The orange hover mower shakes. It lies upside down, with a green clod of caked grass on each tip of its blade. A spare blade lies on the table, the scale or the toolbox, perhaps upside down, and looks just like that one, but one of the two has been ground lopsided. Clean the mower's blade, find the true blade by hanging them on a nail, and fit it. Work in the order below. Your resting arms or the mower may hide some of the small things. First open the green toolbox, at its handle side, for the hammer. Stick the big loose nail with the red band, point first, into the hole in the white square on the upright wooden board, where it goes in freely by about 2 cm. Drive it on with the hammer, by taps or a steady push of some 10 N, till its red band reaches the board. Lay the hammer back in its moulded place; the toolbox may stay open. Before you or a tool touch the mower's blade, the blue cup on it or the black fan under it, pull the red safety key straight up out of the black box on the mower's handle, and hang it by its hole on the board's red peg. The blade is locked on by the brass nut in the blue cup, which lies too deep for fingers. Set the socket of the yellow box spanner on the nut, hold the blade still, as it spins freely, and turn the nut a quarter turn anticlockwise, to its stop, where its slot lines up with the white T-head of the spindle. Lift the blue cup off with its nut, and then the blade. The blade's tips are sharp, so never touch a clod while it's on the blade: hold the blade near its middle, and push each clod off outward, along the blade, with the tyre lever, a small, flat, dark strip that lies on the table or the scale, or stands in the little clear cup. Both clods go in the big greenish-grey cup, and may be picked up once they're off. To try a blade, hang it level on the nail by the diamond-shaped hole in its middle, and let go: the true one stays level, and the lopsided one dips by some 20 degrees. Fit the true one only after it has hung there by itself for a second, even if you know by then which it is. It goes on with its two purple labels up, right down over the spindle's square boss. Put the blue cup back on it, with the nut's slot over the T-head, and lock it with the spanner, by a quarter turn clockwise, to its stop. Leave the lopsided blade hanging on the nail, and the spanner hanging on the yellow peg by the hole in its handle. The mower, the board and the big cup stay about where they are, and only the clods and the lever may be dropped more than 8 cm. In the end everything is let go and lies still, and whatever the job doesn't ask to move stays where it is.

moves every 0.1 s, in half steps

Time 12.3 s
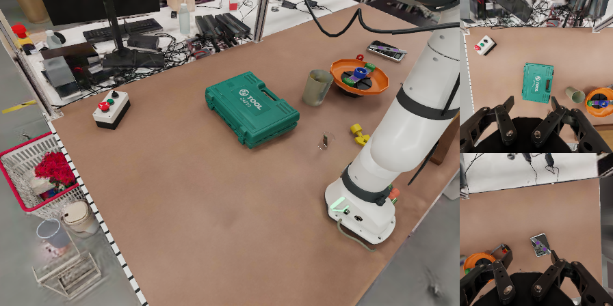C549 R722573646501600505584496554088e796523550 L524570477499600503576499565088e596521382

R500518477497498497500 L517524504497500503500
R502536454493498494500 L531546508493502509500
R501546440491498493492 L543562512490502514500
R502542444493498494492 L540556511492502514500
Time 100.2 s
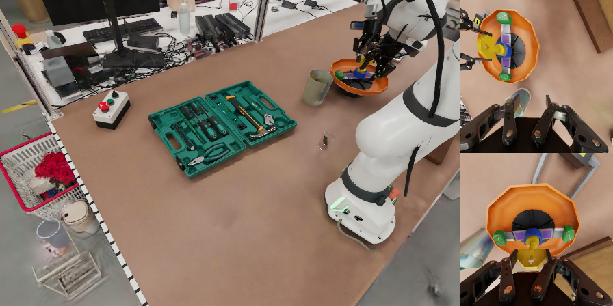C549 R669650525503589454600501507066e776540568 L651639482489598517525519405065e624518372

R499500498500536500490e523468475 L546510521503534514500
R497498499500536500490e520468469 L547510523504534516500
R497498499501538502490 L547512523504534516500
R498500501501540502490 L543514524504534516500
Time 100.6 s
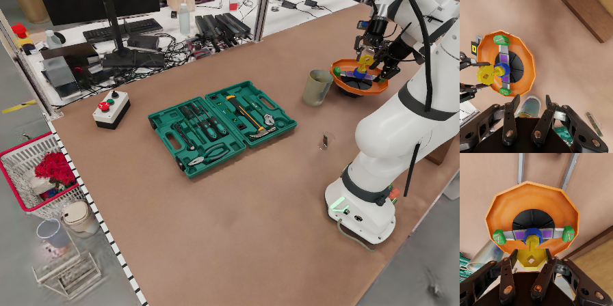C549 R669650525490589455598500479066e780534562 L661641486483596523497522403065e622519381

R498500501501538502490 L540514528504534516500
R498498501501538502490 L535516532502534516500
R498498501501538502490 L532520535503534518500
R498498501501538502490 L528522541501534519500
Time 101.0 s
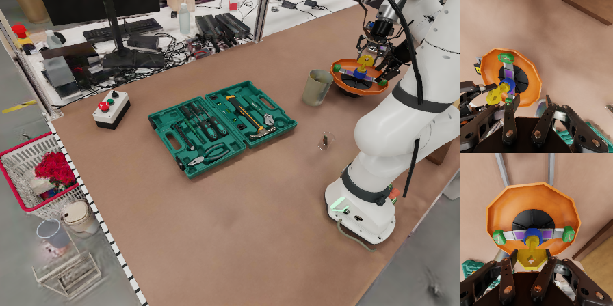C549 R669650525478589460588501453066e784530557 L668645492478593529469521407065e620523393

R496498501501538502490 L525524544501534519500
R496498501501538502490 L524524547501534519500
R496498501501538502490 L526524546501534519500
R496498501501538502490 L527524543499532520500
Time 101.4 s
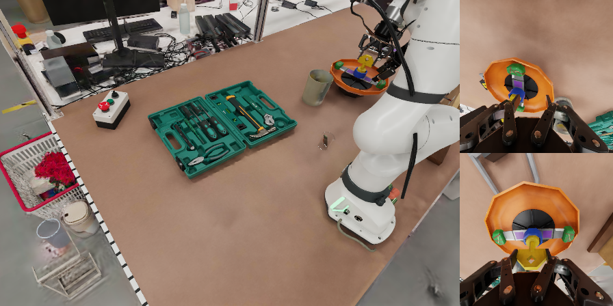C549 R669650525467589467571500430066e785526550 L674651501473590535444515419065e620529405

R496498501501534502490 L524520540499528520500
R496498500501520502490 L513512529500518513500
R496498501500512500490 L510508522500516511500
R495498504500512500490 L510506522500518511500
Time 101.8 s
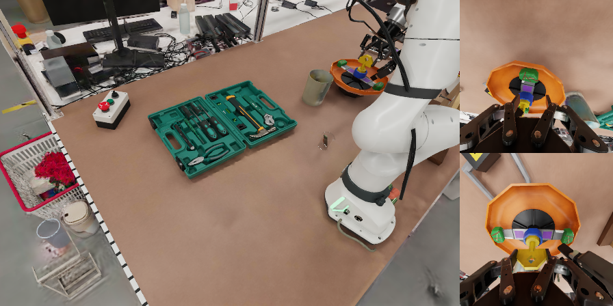C549 R669650525463589472560500420066e786525545 L677654507470587538431507428065e621534412

R496498501501510502490 L514510520499514509500
R496496501501508502490 L513512517498512507500
R496498501500506500490 L505504513500508506500
R496498501 L507502512502508506500
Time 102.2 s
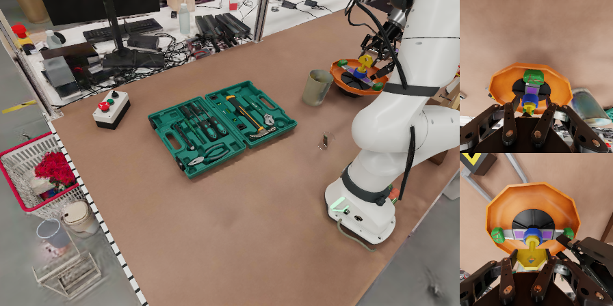C549 R669650525462589475556501417066e786524544 L678656510468586540425503434065e623538415

R496498501 L509504512500508506500
R496496501 L507506512500510504500
R496498501 L506504515500510504500
R496498501 L505502509501506502500
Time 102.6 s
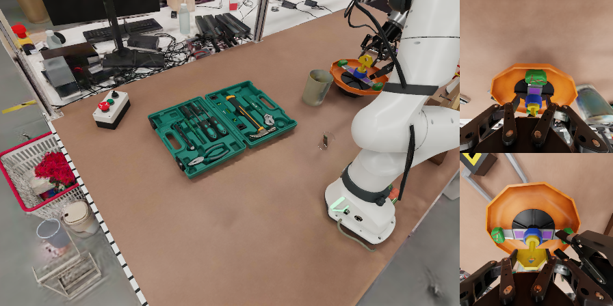C549 R669650525462589475556501417066e786524543 L679657512468585542421500438065e624539417

R496498501 L506500504
R497498503
R497498503
R496498501
R496498501
R496498501
R497498503
R497498503
R497498503 L493514503500506500500
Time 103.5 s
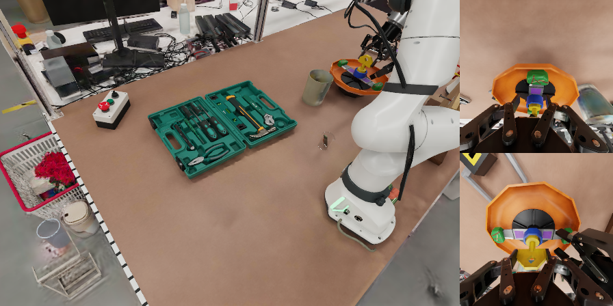C549 R669650525462589475556501417066e786524543 L680657512468585542421500439065e624540417

R497498503 L487526505500512500500
R497498503 L488526502500510500500
L491520503500506500500
L497514503500506500500
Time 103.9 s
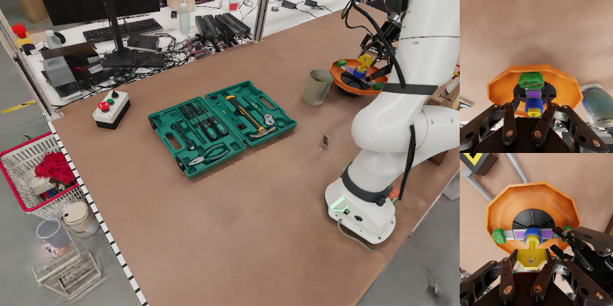C549 R669650525462589475556501417066e786524543 L678662513470585544417500444065e622540418

L495518504
L493516505500504500500
L496512506
L500512504
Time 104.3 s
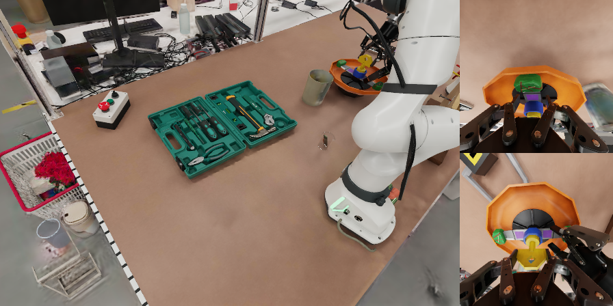C549 R669650525461589475556501417066e786524543 L677664514471584545416500446065e622541419

L498516505
L498514507
L500508504499500498460
L501502502500500500460
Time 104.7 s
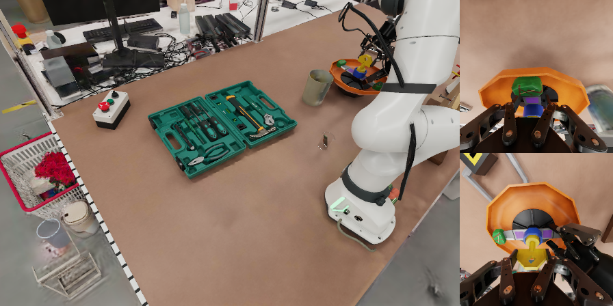C549 R669650525461589475556501417066e786524544 L677667515472585545416500446058e622543421

L500500500500500500460
L499500498498500501460
L498500501498500501460
L498500501498500501460
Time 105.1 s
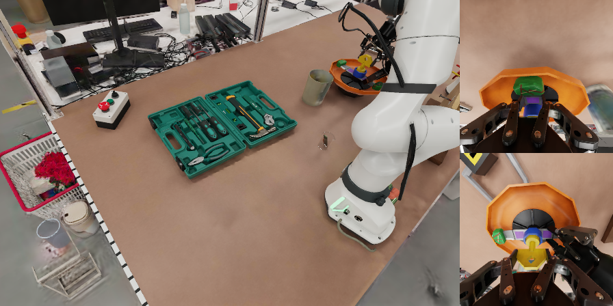C549 R669650525461589475556501417066e786525544 L677666515472585545416500446044e622543421

L498500501500500500460
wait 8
R501500497500490500490
R503500497500480500490
R504500499497470499490
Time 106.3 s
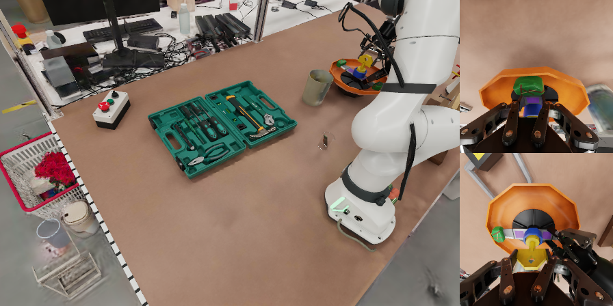C549 R669649525464589472564502423066e786525546 L676666515472585545416500446044e622543421

R501500497497462499490
R501500497497462499490
R501500497499462498490
R503500497499462498490
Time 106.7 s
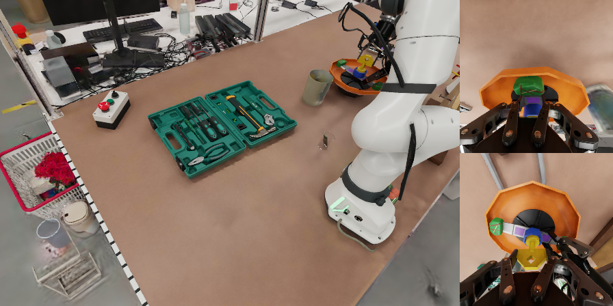C549 R669650525473589462583502445066e785528554 L676666515472585545416500446044e622543421

R503498497499462498490
R501500497499462498490
R501500497499462498490
R503500497499460498490
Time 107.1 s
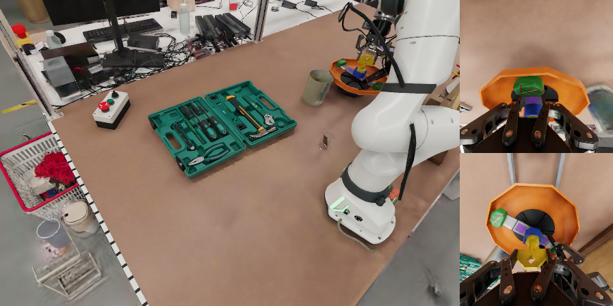C549 R669649525484589456596502471066e782532560 L676666515472585545416500446044e622543421

R503500497499460498490
R503502497499462496490
R503502497499462496490
R503502497499462496490e471522509
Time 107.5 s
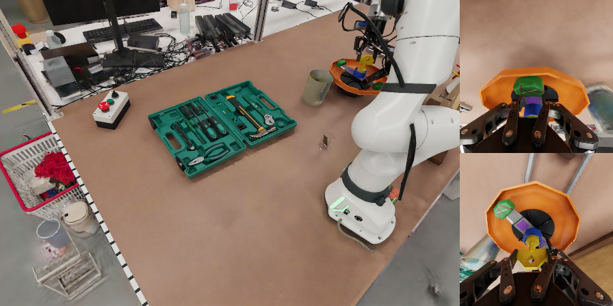C549 R669650525498588453600502499066e778537566 L676666515472585545416500446044e622543421

R503500497501462497490e472520504
R502500495501460497490
R503500497501462497490
R504502499499462496490
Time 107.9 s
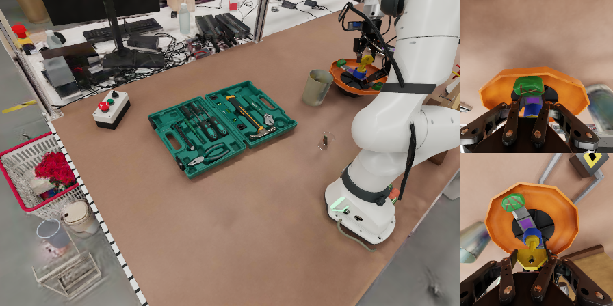C549 R670650525511589455596502527066e772542567 L676666515472585545416500446044e622543421

R504500499501462497490
R505498496500462496490
R503500497500462496490
R504500499499468496490
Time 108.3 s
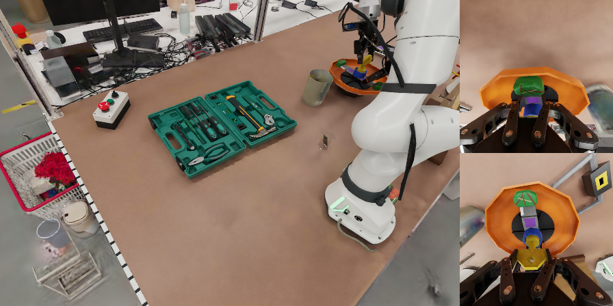C549 R670650525523589460585502553066e767547568 L676666515472585545416500446044e622543421

R504500499499476498490
R504498499499480498490
R505500496501482497490
R505500496501484497490e484506487
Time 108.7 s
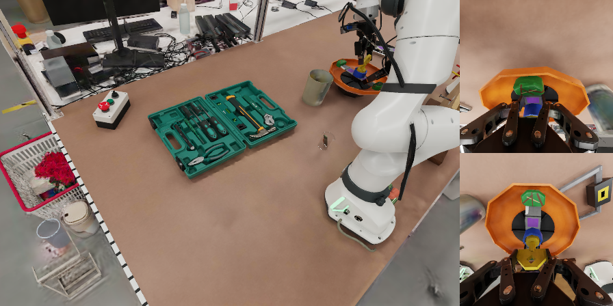C549 R670650525528589463577502564066e763550567 L676666515472585545416500446044e622543421

R506500498501484497490
R506498498501484497490
R506498498501482497490
R506500500501482497490
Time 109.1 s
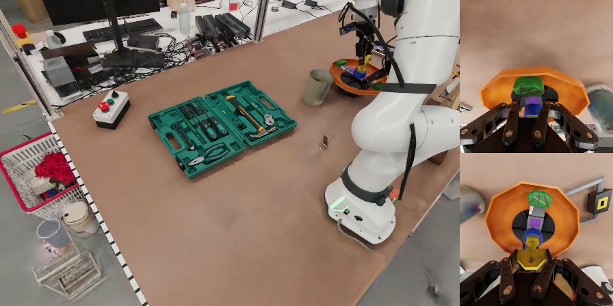C549 R670650525532589467569502573066e761551565 L676666515472585545416500446044e622543421

R506500500500484496490
R506500500500484496490
R506500500500482496490
R500500500500500500490
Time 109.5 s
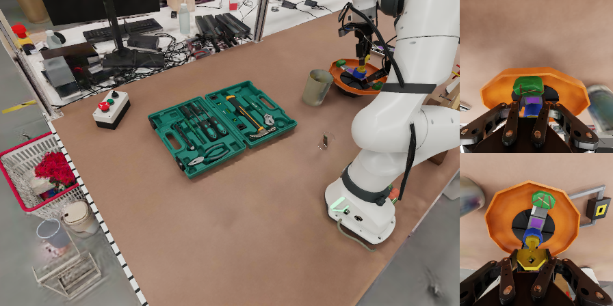C549 R669650525535589470563502578066e759553565 L676666515472585545416501445044e622543421

R500500500500500500490
hold
L503500497
L503500497
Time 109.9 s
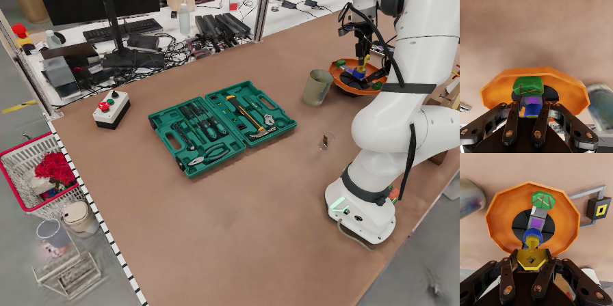C549 R669650525534589469563503577066e759553565 L676666515471585545416500446044e622543421

L503500497
L503500497
R504500499500506500490 L503500497
R504500499500512500490 L503500497
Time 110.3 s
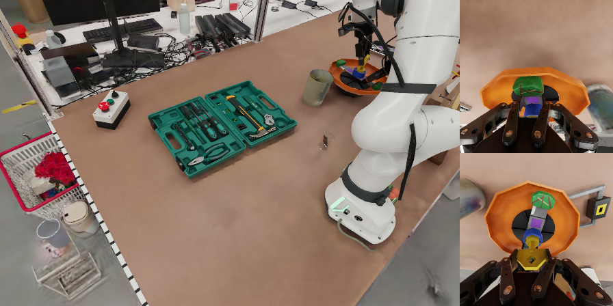C549 R669650525534589469565502576066e759553565 L676666515471585545416500446044e622543421

R502500499500510500490
hold
hold
hold
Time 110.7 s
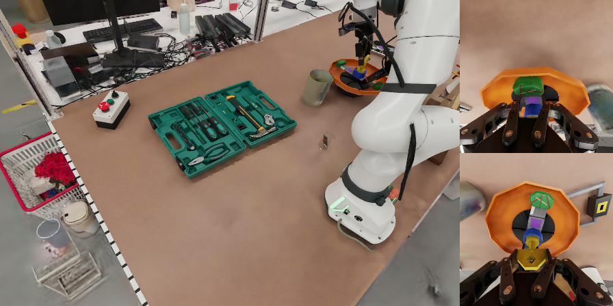C549 R669650525533589468566503575066e760552565 L676666515472585545416500446044e622543420

hold
hold
hold
R500486500
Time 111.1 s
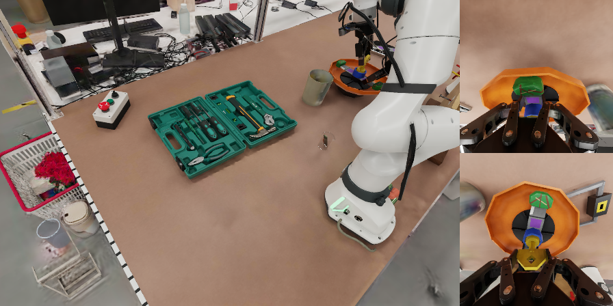C549 R669650525533589468567502574066e760552565 L676666515472585545416500446044e622543420

R500472500
R503452501
R505440502
R531460514498504501490 L501502502500500500516
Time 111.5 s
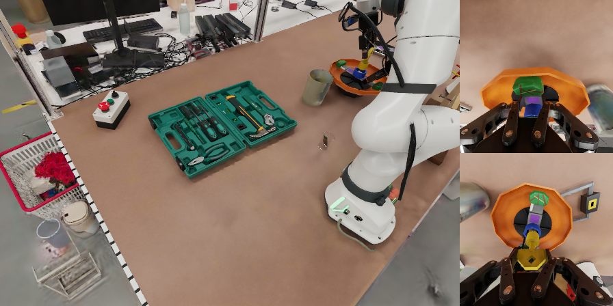C549 R670640526533589468567501574066e763548564 L676666514472585545416500446044e622543420

R554484525498506501490 L501502502500500500516
R559500527498506501490 L501500502500500500516
R554498525498506501490 L499500503500500500511
R555496520500506500490 L497500503
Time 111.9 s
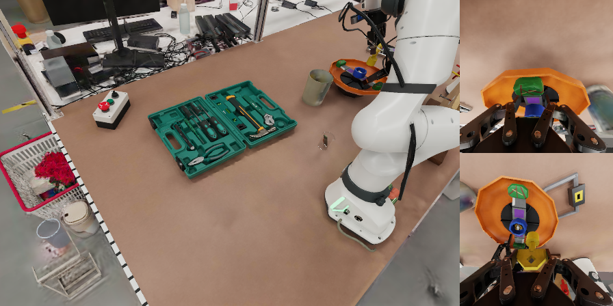C549 R682639532532589467570501571066e773540566 L677666514472585545416500446060e622543420

R564500528 L497500503
R539502518 L497500503
R535500515499504503490e535468479 L498484501
R545500517499506503490e542464469 L501468497
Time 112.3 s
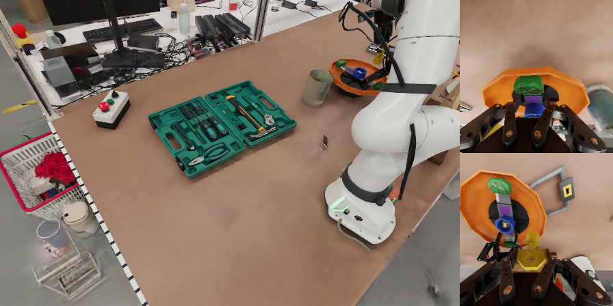C549 R692639537531589466572501569066e781534564 L677665514472585545416500446060e622542420

R568500532501506502490 L504458492
R541500519 L500476494
R535506513498504501490 L500478494
R543512518498506501490 L500470496
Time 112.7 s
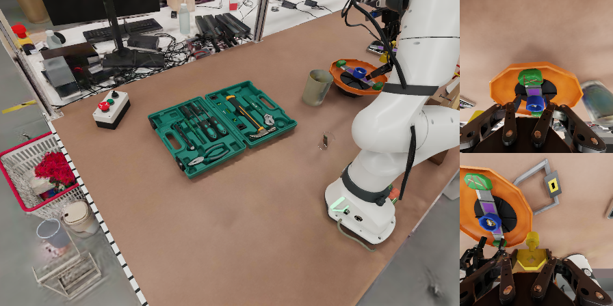C549 R702640542531589465575500566066e789528558 L678658513472585545416500446060e621539416

R564516534499506503490 L504454492499498498500
R537508518 L502470493
R531516510501504502490 L497490499493496494500
R538528516500506500490 L495496504491492488500
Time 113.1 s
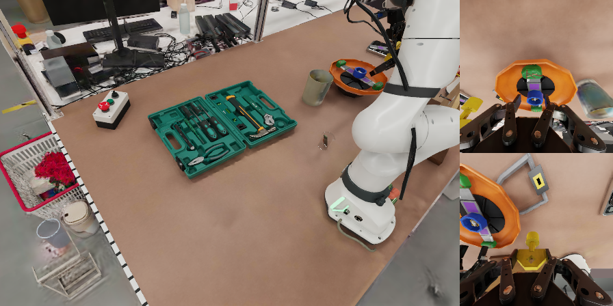C549 R711643547529589464577501564066e795524552 L678653512473587542418502443060e621536413

R556540530500508500490 L495488508490490485500
R532524516e507490472 L500490504495494493500
R522526509501502502490e502494482 L501498502493492492500
R528540513501504502490 L500502504491488486500
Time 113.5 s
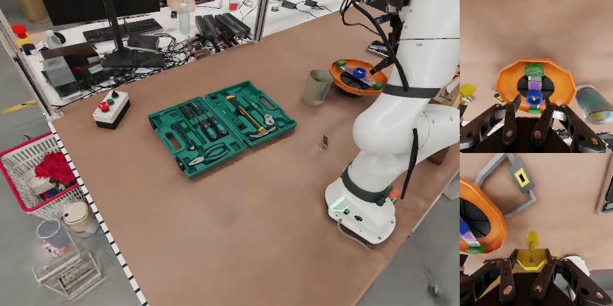C549 R719649552528589463579500561066e796522548 L678651513478591535422505438060e618536414

R544560522499506503490 L492502514487488481500
R525538516 L493504511492494490500
R511538507500502500490 L500502506492492490505
R508550505502504499490 L503500503491488486505
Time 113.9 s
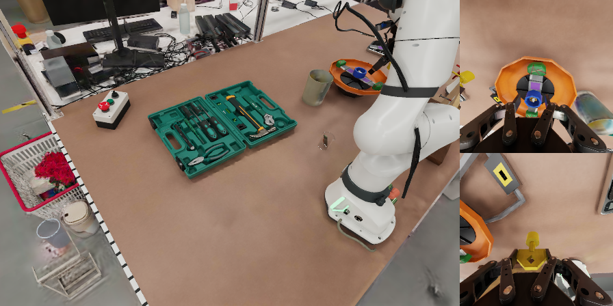C549 R725658555527589462581500559066e797523552 L677652514484595528428508431063e615538416

R518570508500506500490 L493500511487486483500
R512566508499506503490 L489504515486484480500
R499550503500504500490 L499504513485484476500
R495530498 L499500509490490485500
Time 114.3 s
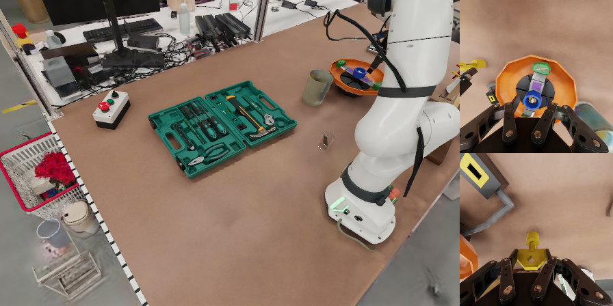C549 R728670556526588461583501556066e796528563 L675652517496598517437511423065e610540419

R496512500 L495502508489488483500
R496498501 L499502509485482478500
L494502517481480473505
L487504518482482475505
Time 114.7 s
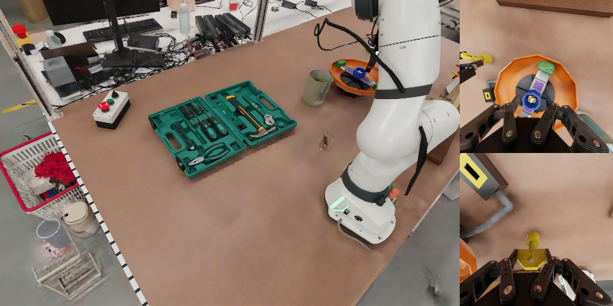C549 R728671556526588461583500556066e795529564 L673653519510599507450511414068e604544421

L498502511482482475506
L496498512482480475500
L493500515482480475500
L492502514483482477500
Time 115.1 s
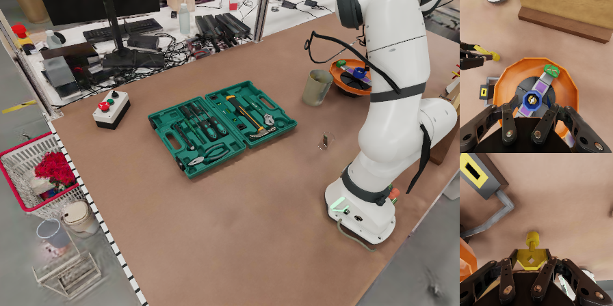C549 R727671556526588461583500556066e795529564 L672653522528596497466507406072e597550425

L496500508491490486500
L498498507491490486500
L499498509487486481500
L493502511489488483500
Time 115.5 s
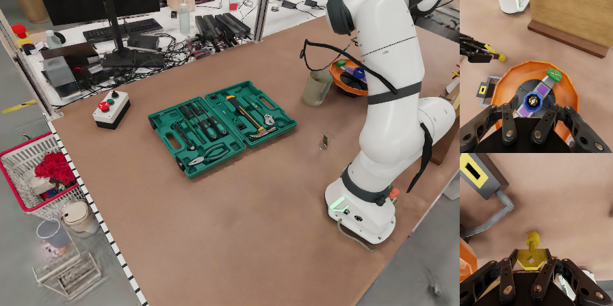C549 R727671556526588461583501556066e795529564 L672653523540591492475503403072e593554426

L491506510493492488500
L501498504492490490500
L502498506495494493500
L495502504
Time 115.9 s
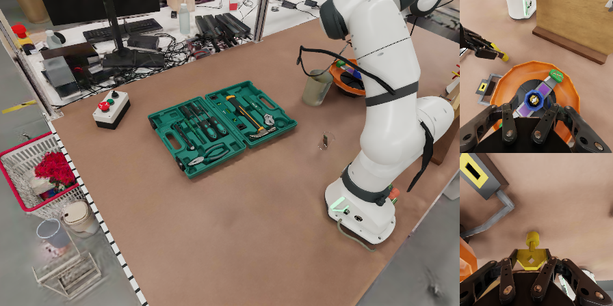C549 R727671556526588461583501556066e795529564 L671653524546588491480500402072e590557427

hold
hold
L496502501
L496504501
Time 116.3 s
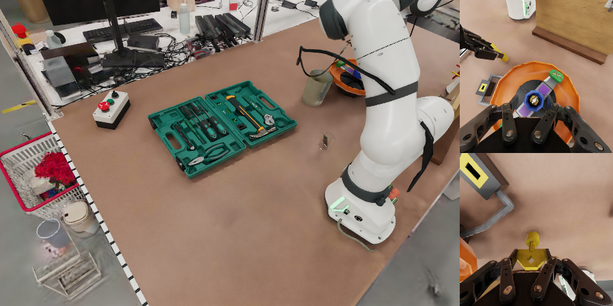C549 R727671556526588461583501556066e795529564 L671653524546588491480500402072e590557427

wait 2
R500506500
R501512502
R501518502
R498520501
R498512501
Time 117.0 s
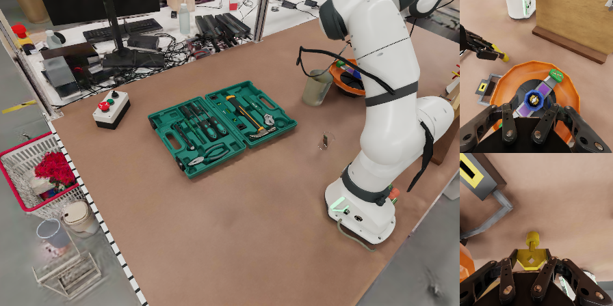C549 R728673556526588461583500556066e795530566 L671653524546588491480500402072e590557427

R500500500
hold
hold
hold
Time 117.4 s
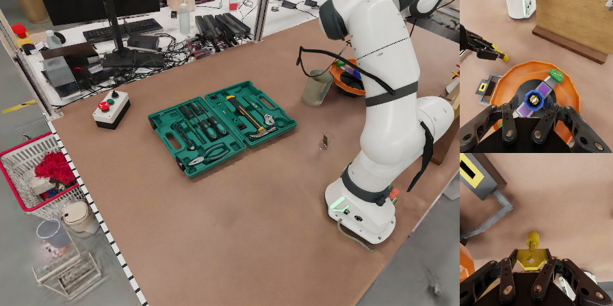C549 R728673556525588461583501556066e795530565 L671653525546588491480500402072e590557428

hold
hold
R500500500499500498520 L500510500500508500500
R500500500499500498520 L499522498500518500500
R498500501499500498520 L499532498497522499500
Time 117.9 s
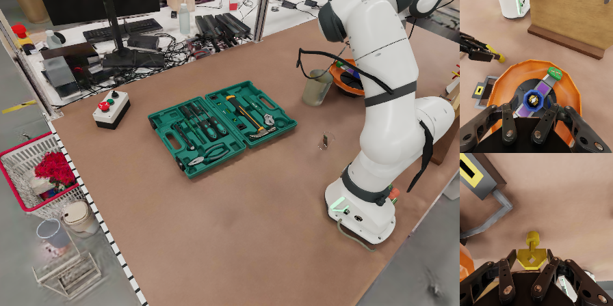C549 R728673556526588461583500556078e795530565 L671656524545588487472500404072e591560429

R498502501500500500512 L498534501500524500500
R496478506 L498532501500514500500
R492456514 L501530502
R490436519 L498518501500500500460
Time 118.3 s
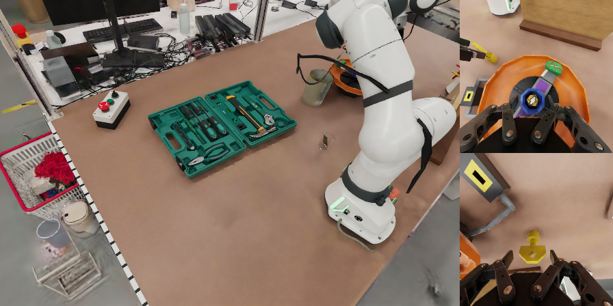C549 R726667558526588461583500556085e796528562 L671663524544588483464500407071e592565432

R489436517 L499506503502502499460
R490444514 L500496500500502500460
R492448514 L500496500500500500460
R496470508 L501498502500500500460
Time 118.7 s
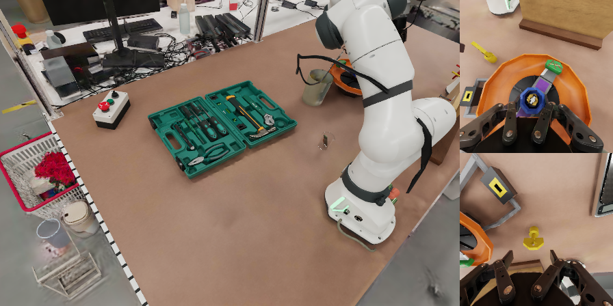C549 R724656561526588461583500556085e798524555 L671663524543588483463500407055e592565432

R500492500 L500498500500500500460
R501506497 L500486500500500500460
L500474500
L502462499
